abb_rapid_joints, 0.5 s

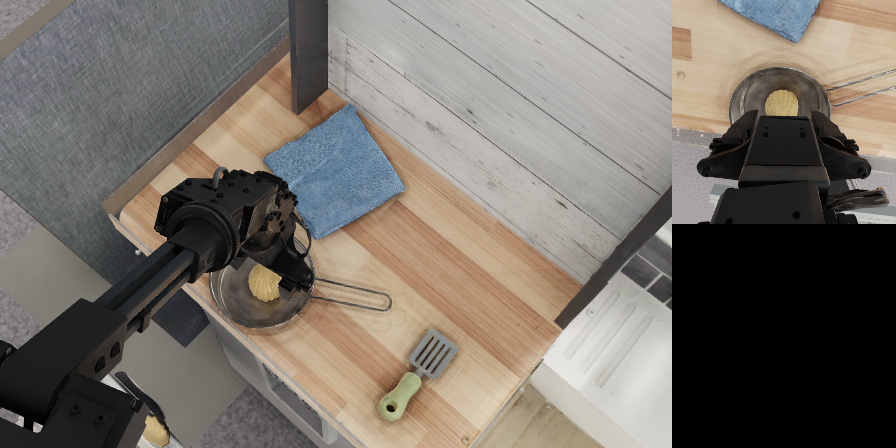R joints 20 2 38 3 46 8, 237 81 50, 0 1 -100, 17 -99 -1, 49. Camera 96 -132 761, 28 25 -93, 67 -74 0
MoveAbsJ [19.8,1.9,38.2,2.5,45.8,7.8], vmax, fine, tool0;
g_MoveTo 49.1;

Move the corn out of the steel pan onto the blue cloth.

MoveAbsJ [20.4,5.7,39.1,2.6,41.7,8.3], vmax, fine, tool0;
g_MoveTo 48.1;
